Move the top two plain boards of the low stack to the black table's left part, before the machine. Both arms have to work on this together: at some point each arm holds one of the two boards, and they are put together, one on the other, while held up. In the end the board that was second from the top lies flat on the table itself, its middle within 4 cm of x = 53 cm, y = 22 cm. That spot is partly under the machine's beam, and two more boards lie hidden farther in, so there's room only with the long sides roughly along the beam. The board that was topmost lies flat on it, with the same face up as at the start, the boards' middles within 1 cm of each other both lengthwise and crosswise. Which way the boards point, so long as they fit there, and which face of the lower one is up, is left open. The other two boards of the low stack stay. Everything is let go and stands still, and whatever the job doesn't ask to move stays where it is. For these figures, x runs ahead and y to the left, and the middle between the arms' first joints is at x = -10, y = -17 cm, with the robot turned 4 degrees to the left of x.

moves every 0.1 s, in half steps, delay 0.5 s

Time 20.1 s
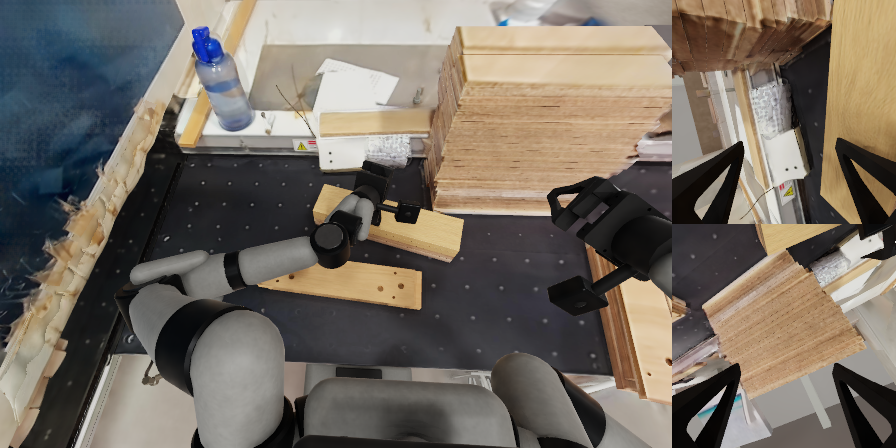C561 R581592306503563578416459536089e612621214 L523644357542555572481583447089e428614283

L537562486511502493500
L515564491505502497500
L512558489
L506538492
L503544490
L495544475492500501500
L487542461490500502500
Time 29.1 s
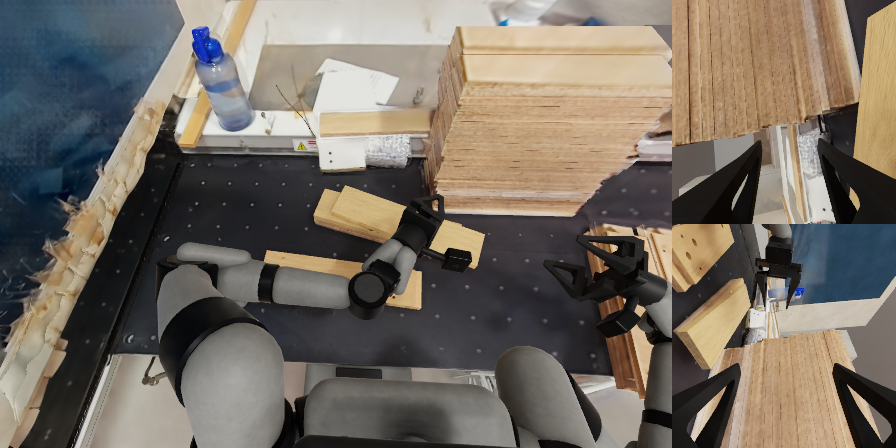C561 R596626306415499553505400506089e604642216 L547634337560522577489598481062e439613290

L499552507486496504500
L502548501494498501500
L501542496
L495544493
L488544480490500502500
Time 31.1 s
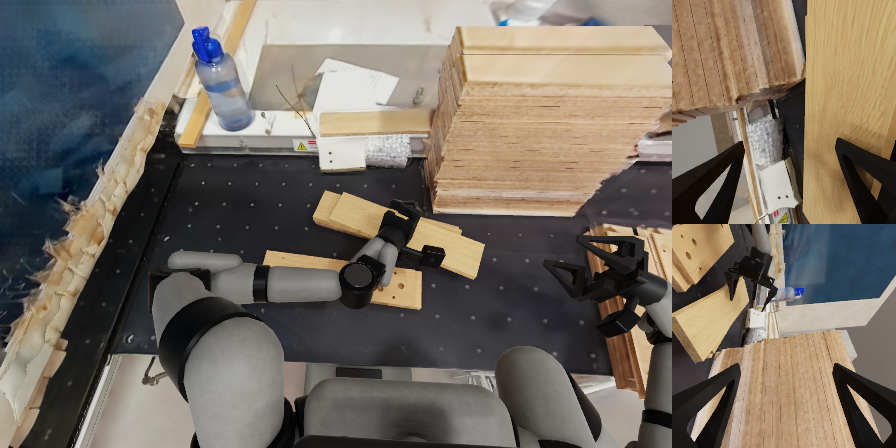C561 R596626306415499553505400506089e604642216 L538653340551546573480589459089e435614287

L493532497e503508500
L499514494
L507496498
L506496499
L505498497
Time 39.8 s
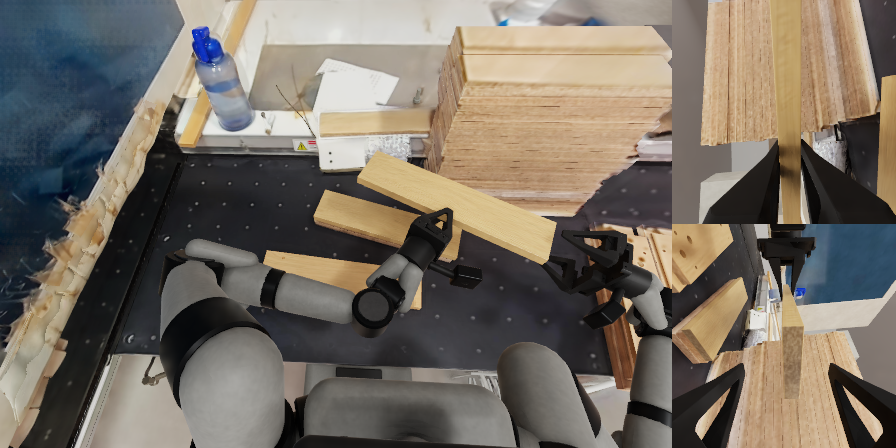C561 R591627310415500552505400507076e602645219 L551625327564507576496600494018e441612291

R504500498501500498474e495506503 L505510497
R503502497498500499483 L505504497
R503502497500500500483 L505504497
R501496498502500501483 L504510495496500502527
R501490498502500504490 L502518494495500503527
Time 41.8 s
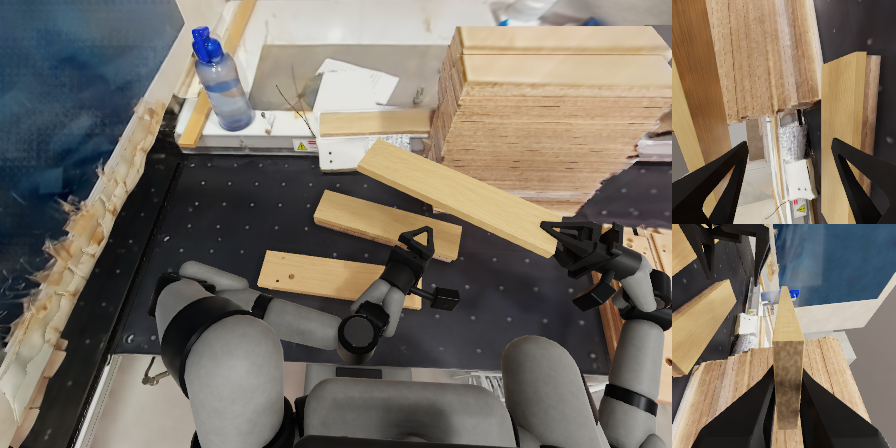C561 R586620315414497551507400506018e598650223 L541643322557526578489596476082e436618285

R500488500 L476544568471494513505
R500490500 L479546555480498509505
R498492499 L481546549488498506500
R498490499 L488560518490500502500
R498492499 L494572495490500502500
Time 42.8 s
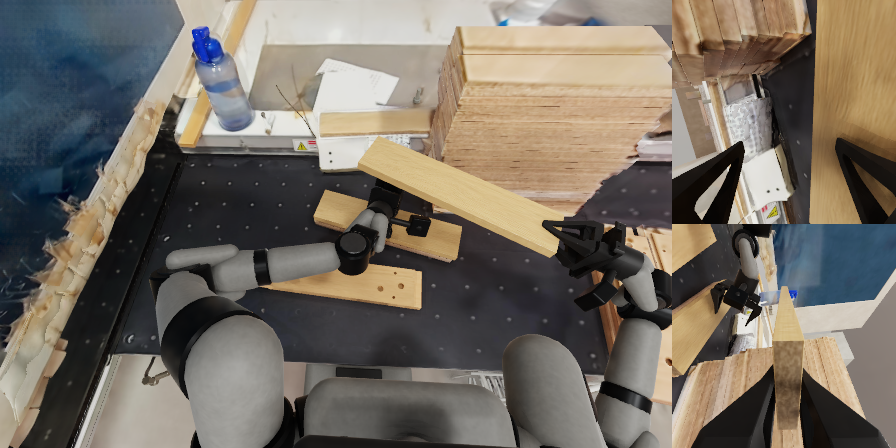C561 R586619314414496551508400505018e597651224 L531660357540558571480581445089e436616288

R499494502 L470568435479498506500
R500492500 L469568436481498508500
R500494500 L470568439481498508500
R500494500 L474568453480498509500
R500494500 L478568464480498509500
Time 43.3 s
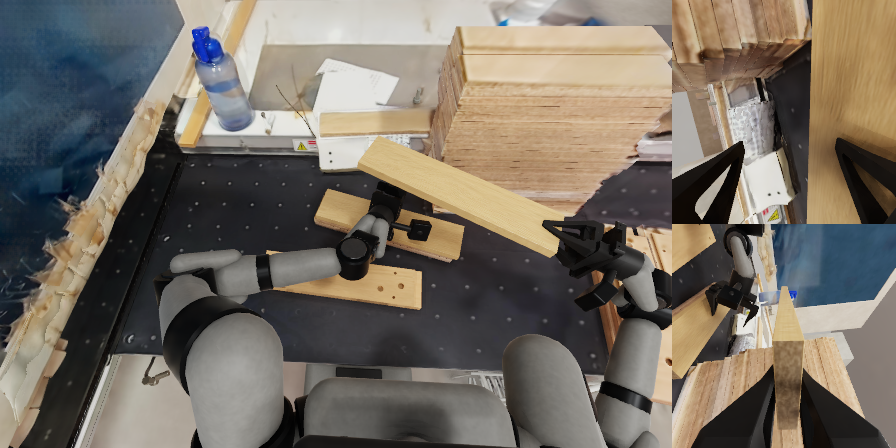C561 R586619314414496551508400505018e597651224 L532660355542554573481584449088e436618287

R500494500 L480530474480498509500
R500494500 L482492478480498509500
R500494500 L476494460482498506500
L473500447492500504500
L464534430491500505500
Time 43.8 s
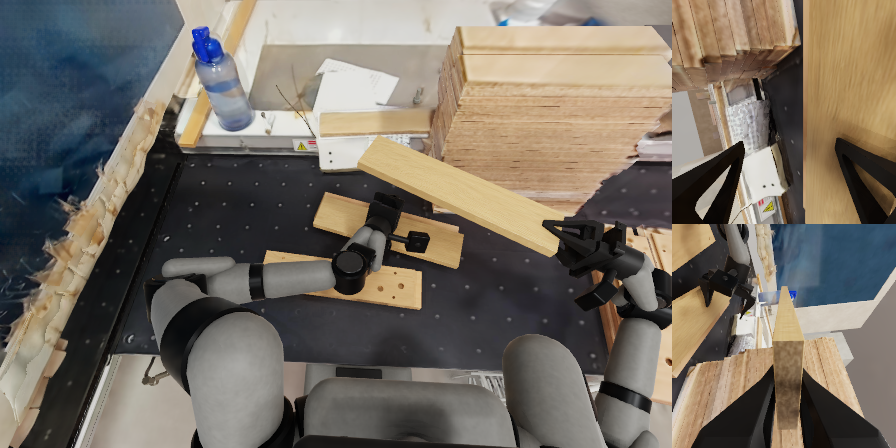C561 R586618314414495551508400505018e597651225 L530660349542554573481584449088e433617285

L460542432491498505500
L470554455492498504500e487498484
L479570472492498504500e498510490
L486560486491498505500
L494538485490500502500
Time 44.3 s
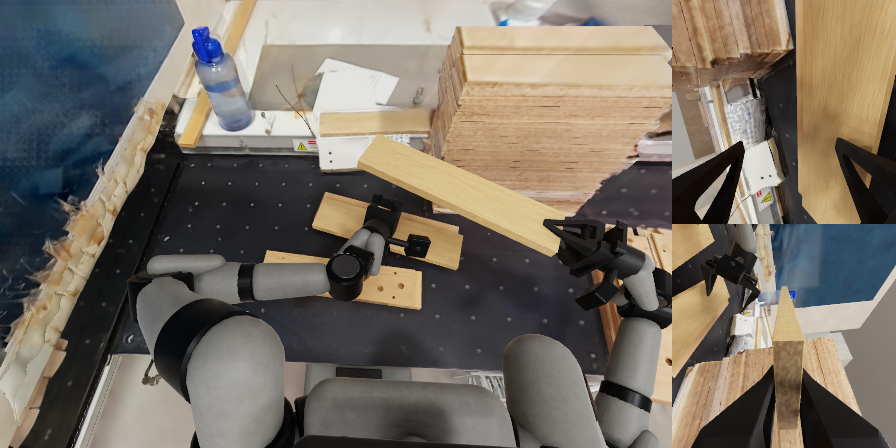C561 R586618314414495551508400504018e597651225 L527656341541559570479580444089e430612284

L498528483490502502500
L495528483490500502500
L494528485490500502500
L493528487490500502500
L493528487490500502500
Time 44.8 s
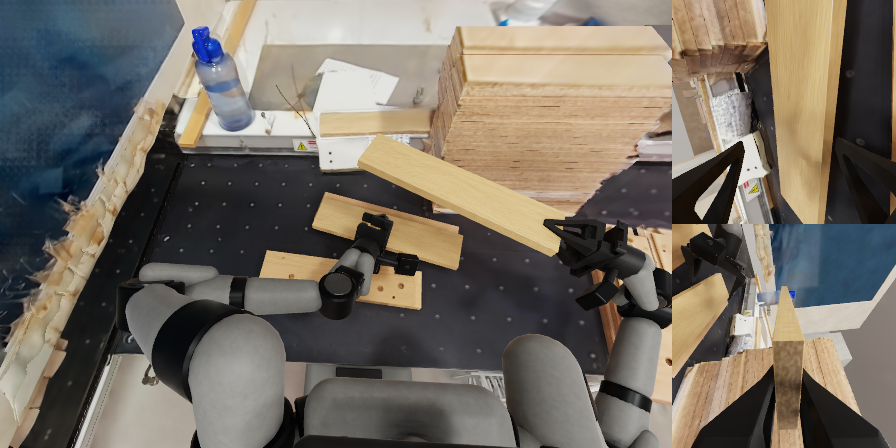C561 R586618314414495551509400504018e597651225 L522663336539559571479580444089e428612281

L494528485490500502500
L494528485490500502500
L494528485492500504500
L494528485492500504500
L493526487490498502500
L493526487490500502500
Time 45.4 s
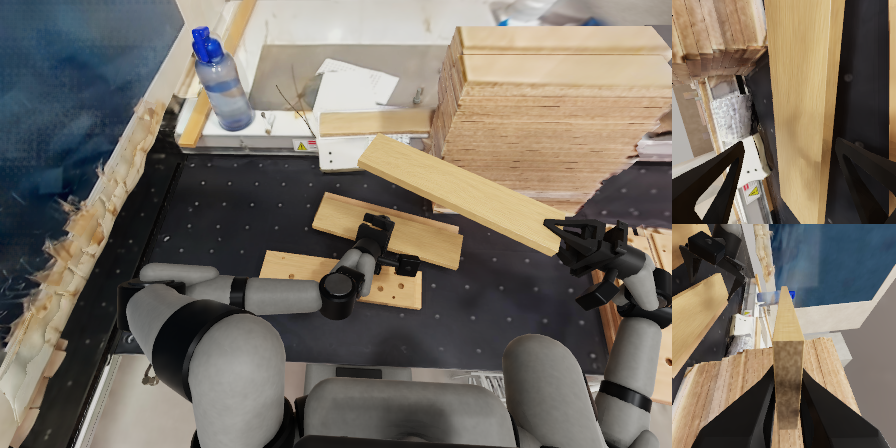C561 R586618315414495551509400504018e597651225 L523663335540559570479580444089e428612281

L493526487492500504500
L493528487492498504500
L492526488492498504500
L493526487490500502500
L493526487490500502500
L493526487492500504500
L497536487490500502500
L502544491490500502500
L505552497490500502500
L509548502492498504500
L511544506492498504500
L512544507490500502500
L504542508490500502500
L504542501489500501500
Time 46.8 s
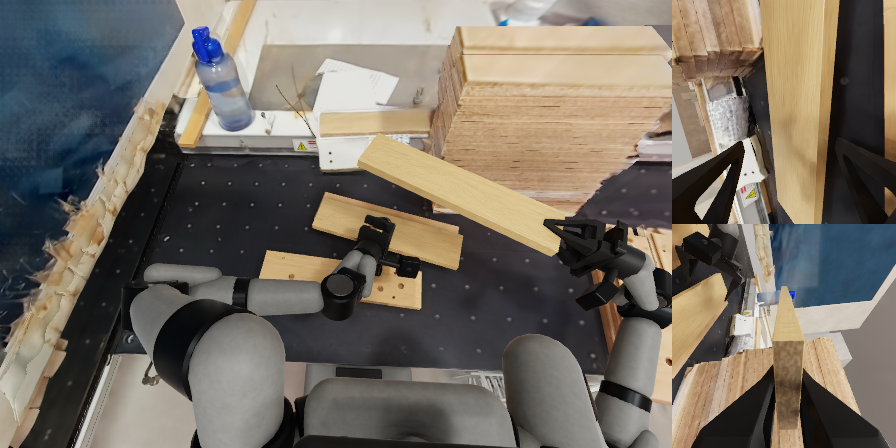C561 R586618314414495551509400504018e597651225 L524665335540560570479580444089e429614281

L499532492487500503483
L497522487489500504483
L494516485489500504472
L494508488493500502483
L494504488493500502472
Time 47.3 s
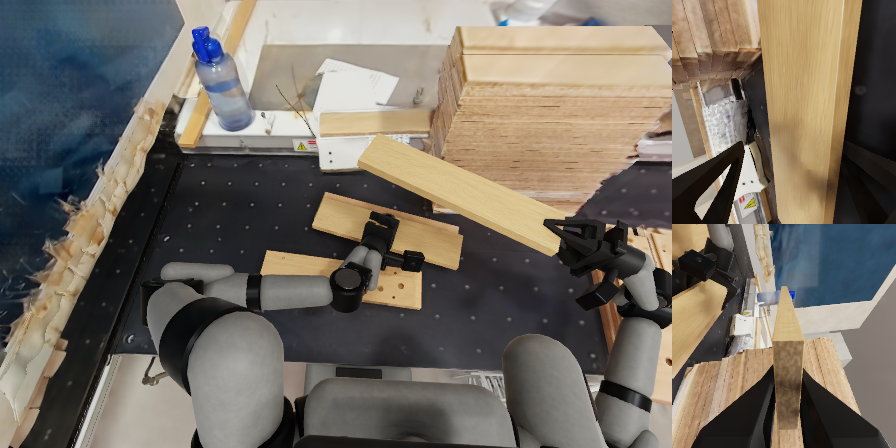C561 R586618314414495551509400504018e597651225 L527669340540559571480581444089e432618283

L492506488492500504483e498482506
L490506490492500504472e498482506
L492502491495498503483
L492502491495498503472
L493506489493500502477
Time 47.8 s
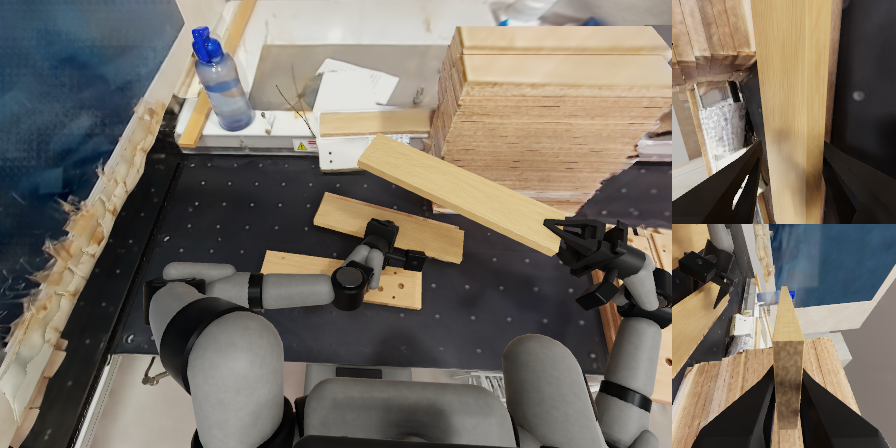C561 R586618314414495551509400504018e597651225 L528669340540560569480580443050e433618284

R489500501501502498490 L493510489493500502479
R480502502500504497490 L492514491493500502480
R469506503500506497490 L493496492501500498480
R468508505500506497490 L495478493509502495490
R463518504500506497490 L495460493522504492482
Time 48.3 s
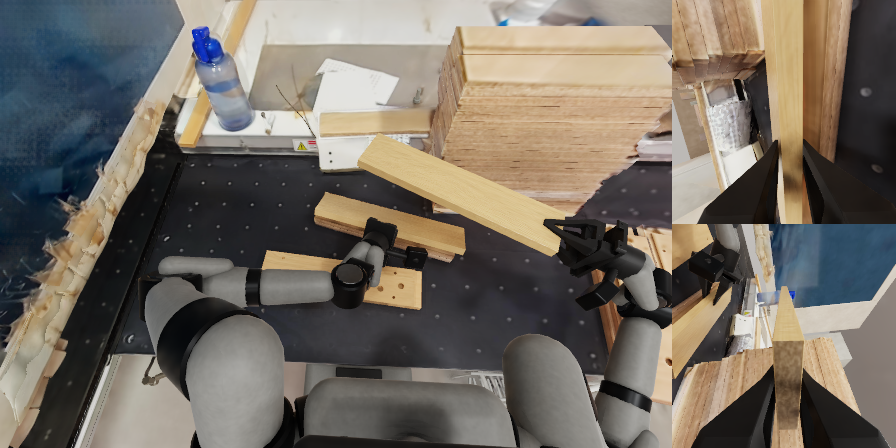C561 R586618314414495551509400504018e596652225 L528665340540560570480580443021e433615285

R462524505500506497490 L498446493533504488482
R466534504 L499446486535506485482
R472540503498504499490 L498452480533508485490e483494483
R483544502497506497490 L491462472530506488490e482498481
R487544500500506497490 L490462468533504488490
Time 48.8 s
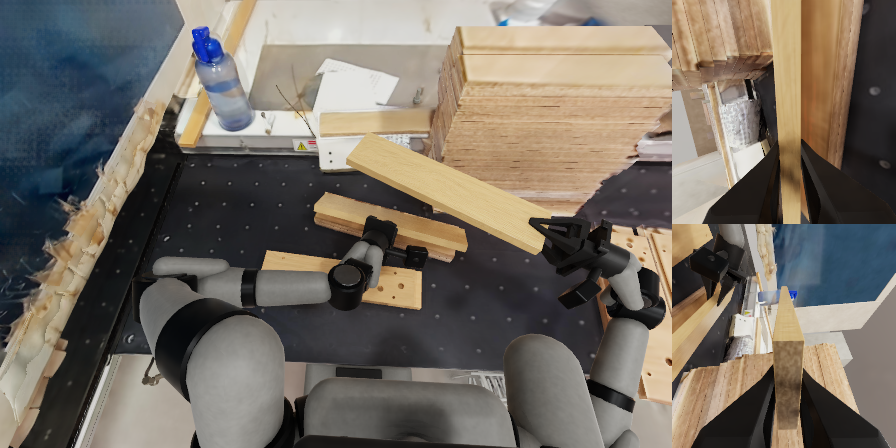C561 R579618315415497553506400503018e591655225 L528660340542554573482584449018e431613284

R494538498500506497490 L491470467533506485490
R498532499500506497490 L494488467530506486490
R501520498 L494504479515504494490e490530474
R503514500 L496516492e494522482
R503510500 L497516497
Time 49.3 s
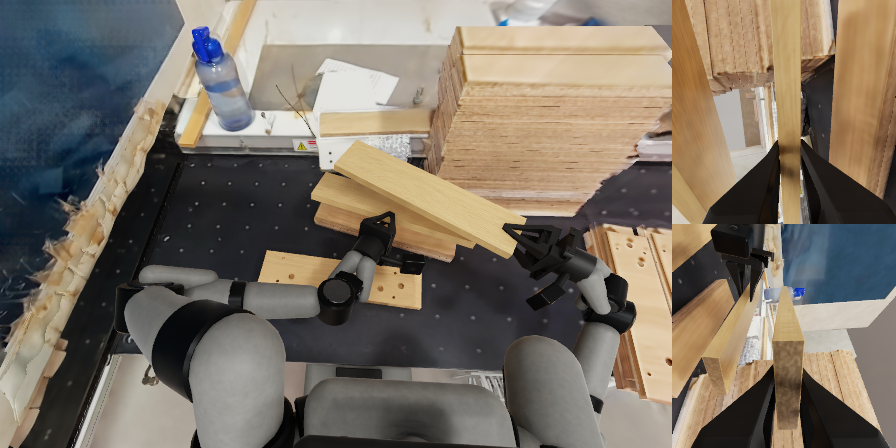C561 R572626317417499556504400504018e583660224 L527644337550522584492598480018e427613280

R503508500 L498510499
R500508500 L501508498
R502508501 L500508497
R503510500 L500508497
R503508500 L500508497
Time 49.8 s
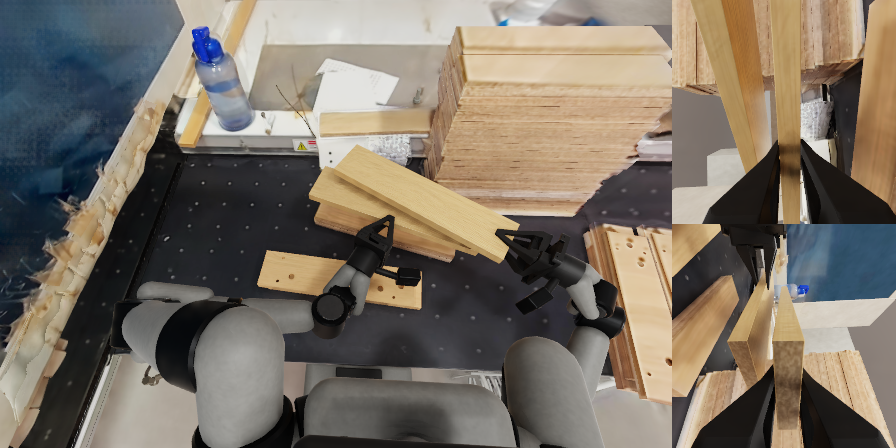C561 R571629316419500558503400503018e580662224 L526640332554502584499600498018e425617275

R503508500 L500508497
R503508500 L500508497
R503508500 L501508498
R503508500 L501506498
R503508500
R500508500
R500506500
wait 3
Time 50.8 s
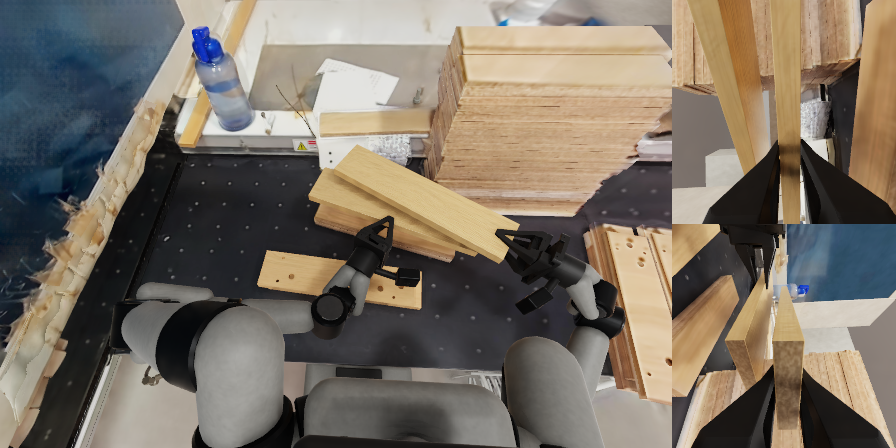C561 R571630316419500558503400503018e580662224 L526641332554503584499600497018e425617275

L501522506489496504490
L500544510477494510490
L497562513473492511490
L496568515474492510490e509532495
L496572515474490510490e512538494
L499574507474492510490
L500564503480494509490
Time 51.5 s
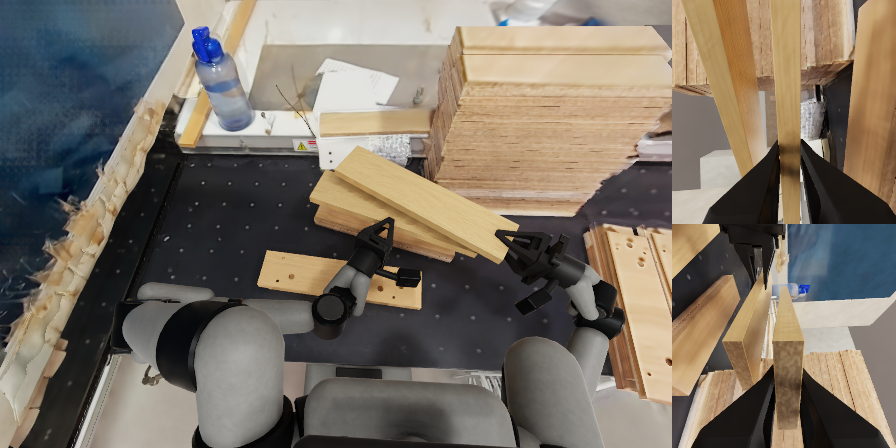C561 R571630316419500558503400503018e579662224 L526644332554509584497600491018e425618275

L501544506488494506490
L499524504492496504514
L499516502493498502500
L499516502489500504517
L497516503484500507508
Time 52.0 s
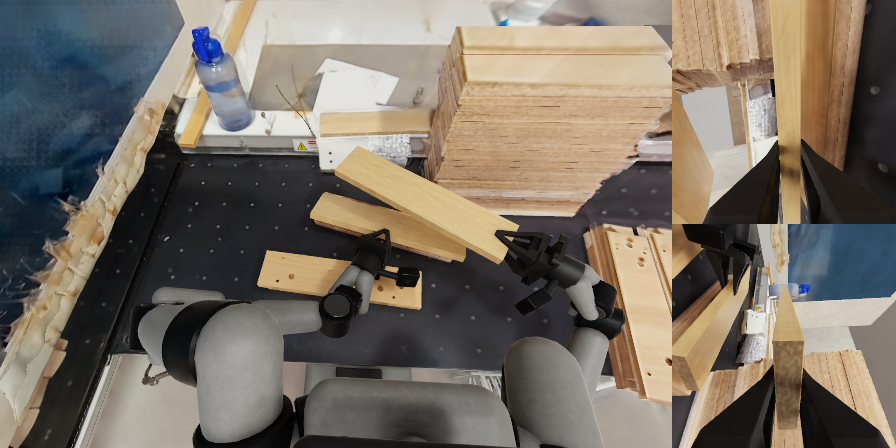C561 R571630316419500558503400504018e579662224 L526662334547534582489594467018e428623275

L498516506481500508518
L501514508481498508515
L501518508480498509521
L502520507480500509514
L497522510482500509514
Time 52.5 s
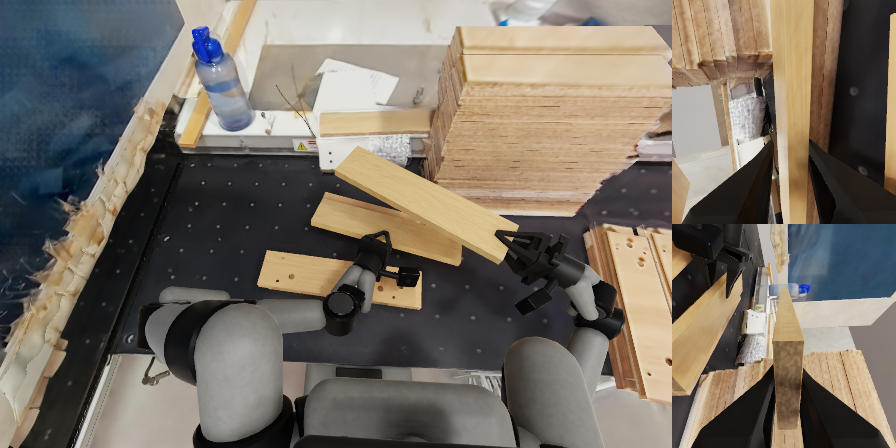C561 R571630316419500558502400504018e579662224 L526668335544542579486590459033e429625276

L495530506481498508508
L493530499485498506505
L495524493491500505500
L494520495493500505500e502490507
L494516495495500503500
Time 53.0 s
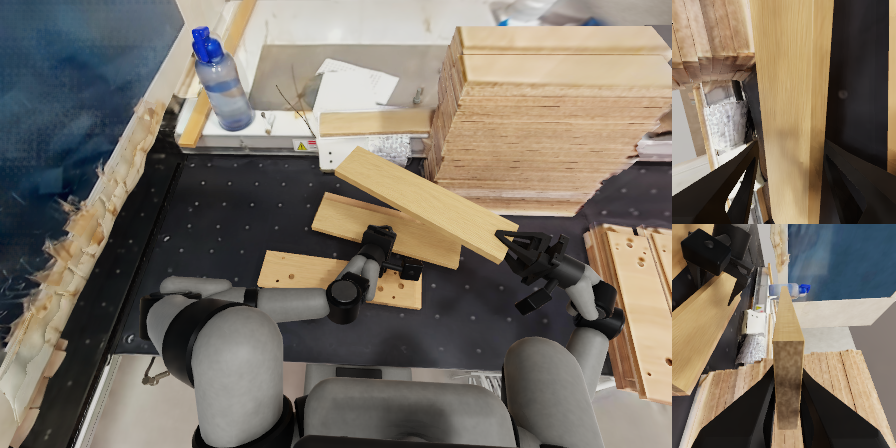C561 R571630316419500558502400504018e579662224 L527670337541557571481582446062e431622279

L495510496
L494512495
L494512495
L495512493
L495512493
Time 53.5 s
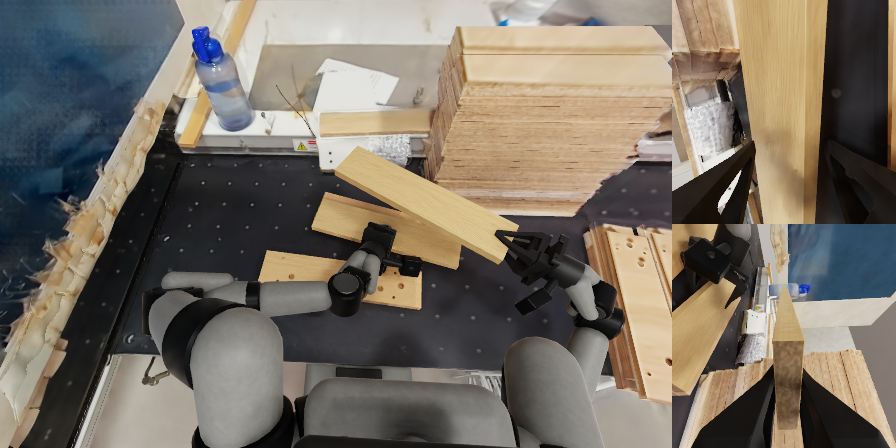C561 R571630316419500558502400504018e579662224 L527673337539563567479577440067e431621281

L494512495
L494512495
L494512495
L494512495
L494512495
L495510496
L497508497
L496508499
L496508499
L497508497
L496508499
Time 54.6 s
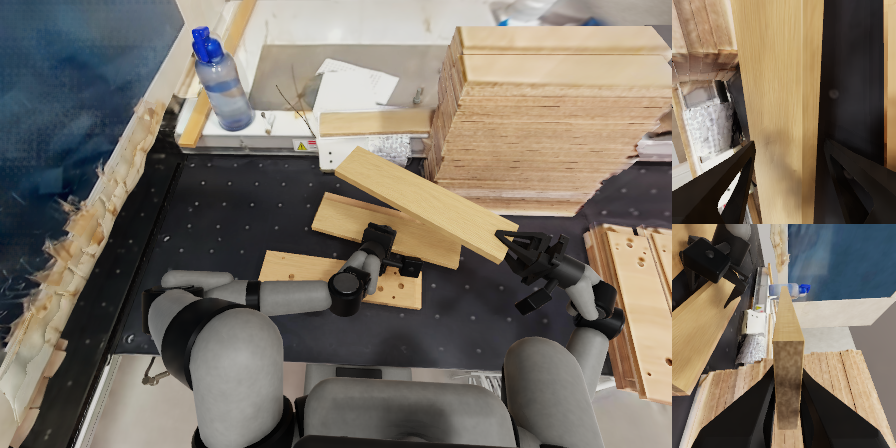C561 R571630316419500558502400504018e579662224 L527674337539563566479577439067e432621281

L496508499
L496508499
L496508499
L496508499
L497508497
L499506504
L502506510
L504504514
L504504514499498502500
L502500510502498501495
L503498505503498500495
L500486503511498496484
L503478500518500494488
L501476496522500492481
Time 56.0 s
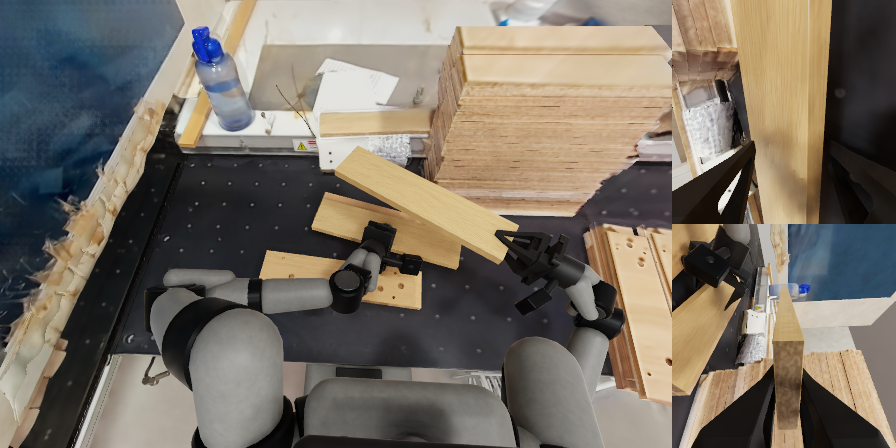C561 R571630316419500558502400504018e579662224 L527674339539563567479577440067e432621282

L501468498526500490488
L503464503527500489481
L505464504527500489489
L505472504526500490476
L506480502523500490483
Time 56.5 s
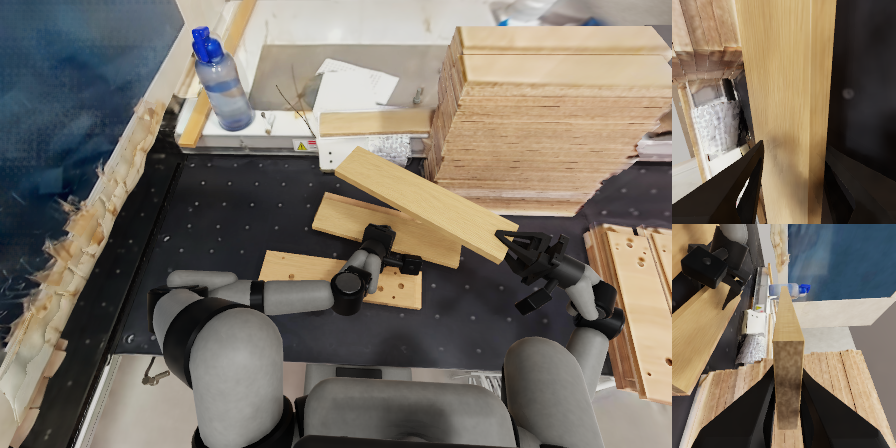C561 R571630316419500558502400504018e579662224 L527673340540558571480581445048e433622281

L504488501512500494480
L504494501503500497482
L506492502501502498482
L506492502501502498482
L504474501505502497490
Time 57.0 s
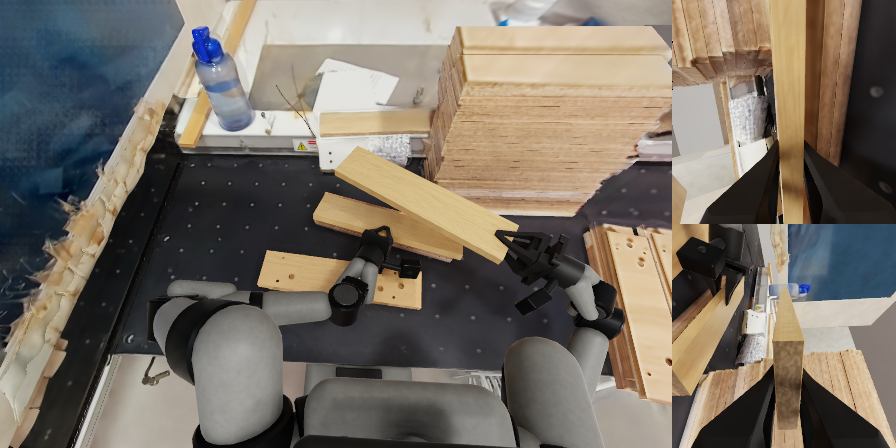C561 R571630316419500558502400504018e579662224 L527667340543538582487592464020e432625279

L503456500509502495490
L503436497516504493490
L505414497523504490490
L505402494529504490490e483490489
L504402488529506490490e483492486
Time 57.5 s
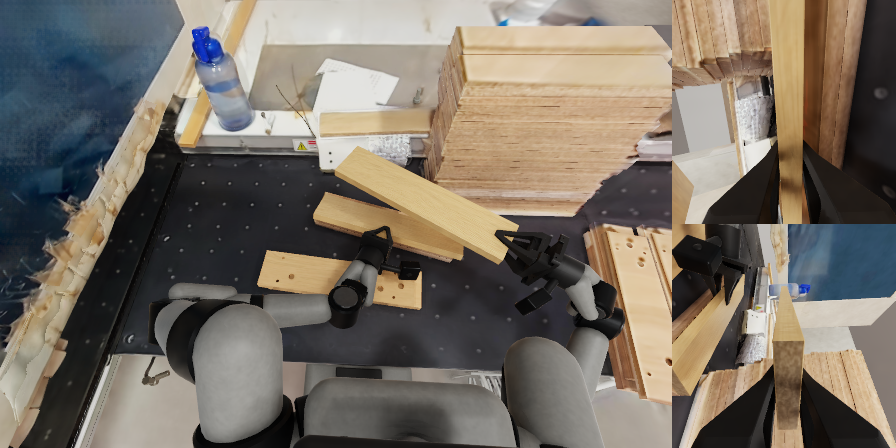C561 R571630316419500558502400504018e579662224 L527667340544535583488594467019e432626278

L498416480524504489490
L496426476523504490490
L500430477527504489490
L500436482527504489490
L498452493519502492490
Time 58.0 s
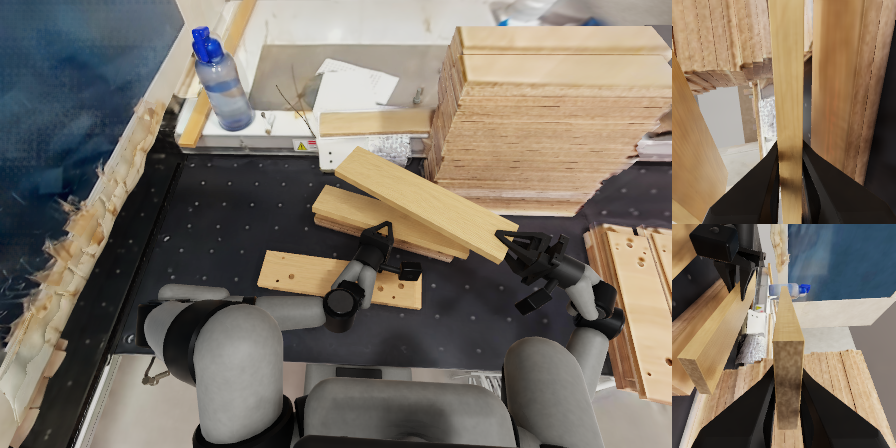C561 R571630316419500558502400504018e579662224 L527655338547523585491597478018e429624276

L503468497509502495490e496508489
L507474498507502495490e499510492
L504472501507500495490
L504476501505500497490
L504474501507500495490
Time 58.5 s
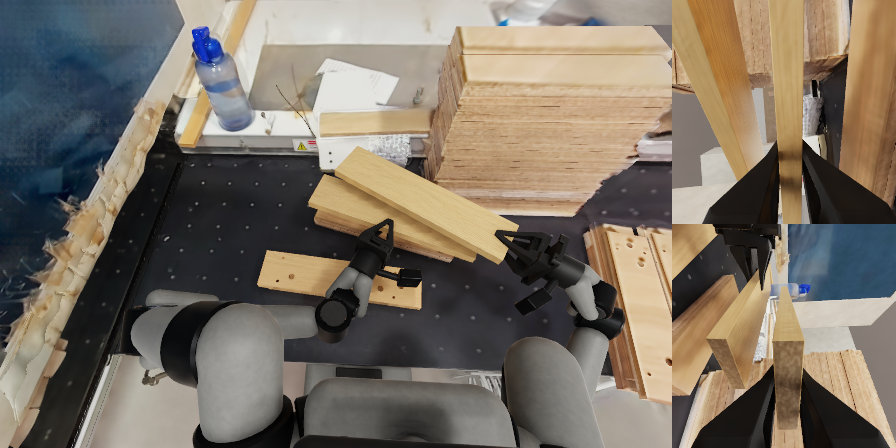C561 R571630316419500558502400504018e579662224 L525645333551507586496600494018e426622273

L504474501507502495490
L504474501507502495490
L503472503507500495490
L505472504507500495490
L505472504507500495490
L505472504507500495490
L503472503507500495490
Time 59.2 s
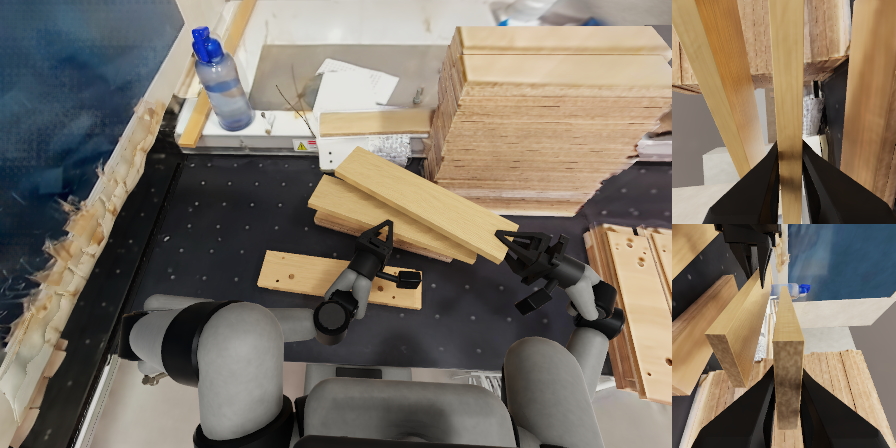C561 R571630316419500558502400504018e579662224 L526645332552506585496600495018e425623272

L505472504507500495490
L505472504507500495490
L505472504507500495490
L503472503507500495490
L505472504507500495490
L503476503507500495490
L503476503505500497490
L503478503505500497490
L503478503505500497490
L504480501
L504480501
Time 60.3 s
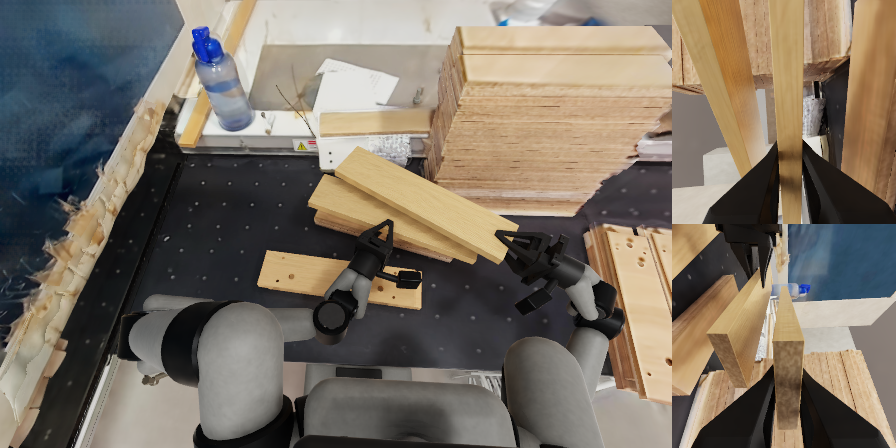C561 R571630316419500558502400504018e579662224 L526644332552506585497600495018e425623272

L504480501
L504480501
L503480503
L502484501
L500488503
L500490503
L500490503
L500490503
L500490503
L500490503
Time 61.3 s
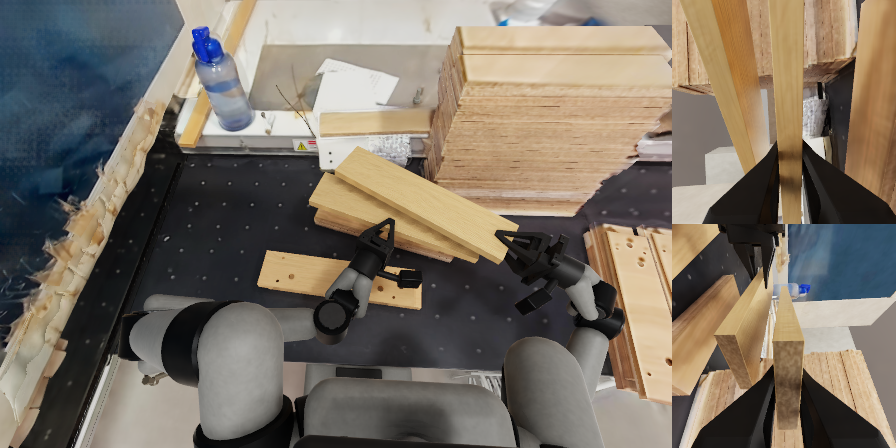C561 R571630316419500558502400504018e579662224 L526642332552504585498600496018e425623272

L500492503
L500494500
L500494500
L500496500
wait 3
R501510498 L501498498
R503518497500498500490 L503498497
